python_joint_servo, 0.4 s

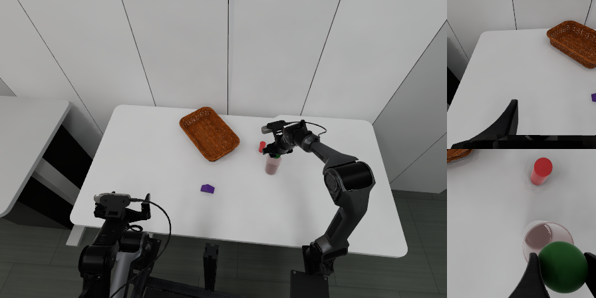R joints 17 103 -69 -8 45 4, 377 -182 149, 25 8 -97, 31 -95 0, 41. L joints 0 -5 -26 3 60 -3, 108 304 300, 89 1 -47, -1 -100 -5, 100. Camera -179 -1 1012, 55 3 -83, 4 -100 -2
right.servo_j([0.296, 1.802, -1.211, -0.138, 0.781, 0.075])
right.gripper.move(0.041)
left.servo_j([0.000, -0.087, -0.455, 0.044, 1.039, -0.050])
left.gripper.move(0.100)

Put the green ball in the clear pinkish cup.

right.servo_j([0.292, 1.832, -1.179, -0.150, 0.719, 0.085])
right.gripper.move(0.030)
left.servo_j([0.002, -0.013, -0.474, 0.020, 1.026, 0.027])
